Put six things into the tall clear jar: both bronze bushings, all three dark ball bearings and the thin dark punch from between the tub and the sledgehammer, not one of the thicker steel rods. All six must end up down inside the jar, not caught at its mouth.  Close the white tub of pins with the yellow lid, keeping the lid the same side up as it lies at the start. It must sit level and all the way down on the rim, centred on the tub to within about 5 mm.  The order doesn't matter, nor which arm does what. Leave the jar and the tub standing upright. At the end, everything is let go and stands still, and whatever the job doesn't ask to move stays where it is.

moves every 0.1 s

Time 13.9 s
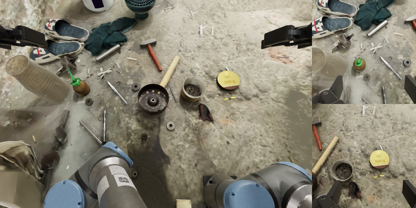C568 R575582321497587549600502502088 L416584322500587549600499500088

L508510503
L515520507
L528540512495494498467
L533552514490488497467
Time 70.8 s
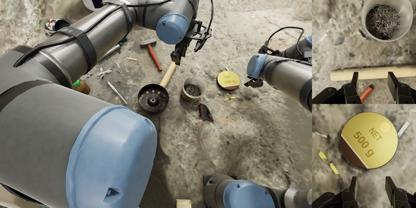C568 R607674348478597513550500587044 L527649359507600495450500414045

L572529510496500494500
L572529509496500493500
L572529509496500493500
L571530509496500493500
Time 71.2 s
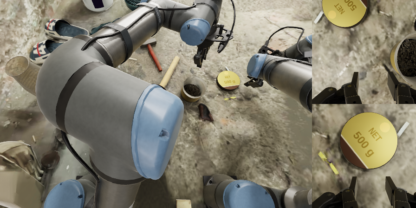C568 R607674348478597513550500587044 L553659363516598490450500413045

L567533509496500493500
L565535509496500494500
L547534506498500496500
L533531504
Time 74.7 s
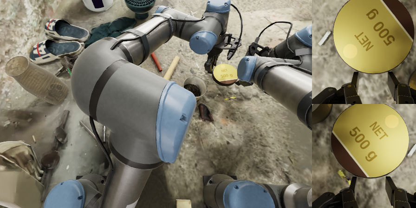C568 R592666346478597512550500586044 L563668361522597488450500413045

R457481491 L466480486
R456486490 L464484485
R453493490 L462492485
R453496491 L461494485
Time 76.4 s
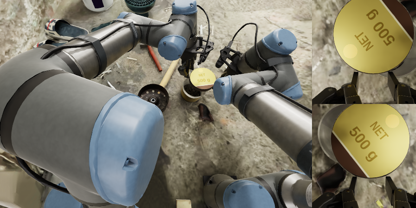C568 R564661336478597512550500586044 L536663352522597487450500413045

R472497484 L480498478
R477499488 L485500482
R482501492 L490501486
R490505498 L497505492
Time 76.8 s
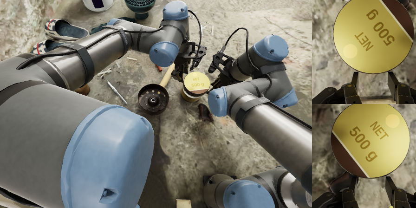C568 R556662330478597512550500586044 L528663346522597488450500413045

R493506500 L501507494
R496508502 L504509496
R497509502 L504512496
R497510502 L504512496
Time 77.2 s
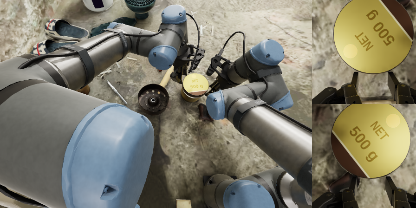C568 R556665330478597512550500586044 L528666346522597488450501413045

R497509502 L504512496
R498505501 L502508497
R500502500 L499505498
R502499499 L497502500
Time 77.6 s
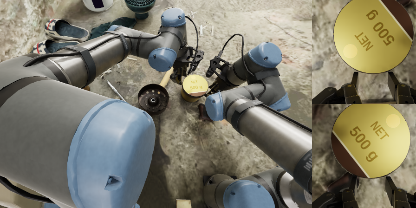C568 R556667330478597513550500587044 L528668346522597488450500413045

R505499497 L494502501
R504500497 L495501502
R502501497 L497501501
R500502499
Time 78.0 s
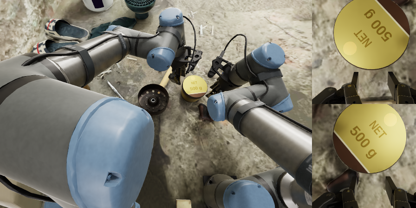C568 R557667330478597513550500587044 L526668346522597487450500414045

R500502499
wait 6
R503488498 L497488502
R505475496 L494475504
R509457495 L491456507
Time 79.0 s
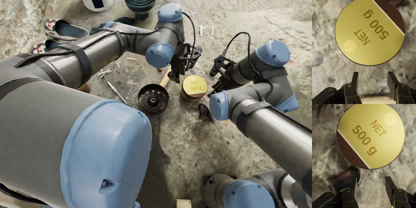C568 R558662328478597512550500587044 L525663346522597486450499414045

R511449494 L490448508
R513443494 L488442509
R513444494 L488443509
R511454495 L490452508
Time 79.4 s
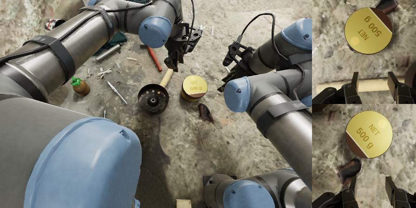C568 R562645326478597513550500587044 L521646349522596486450499413045

R509463496 L492462506
R504481498 L495479504
R502490500 L498489502
R500499500 L500497501
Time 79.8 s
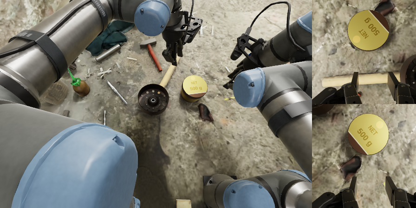C568 R564636325478597513550500587044 L519637350522597487450500414045

L500498501
L500498501
hold
hold
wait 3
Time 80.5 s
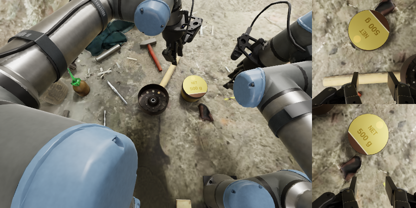C568 R564636325478597513550500587044 L519637351522597487450500414045

hold
hold
hold
hold
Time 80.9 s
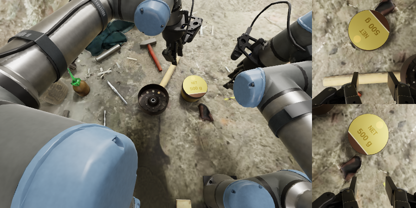C568 R564636325478597513550500587044 L519637351522597487450500414045

hold
hold
hold
hold
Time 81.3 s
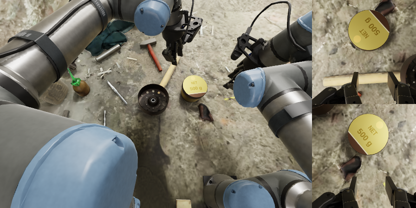C568 R564636325478597513550500587044 L519637351522597487450500414045

done
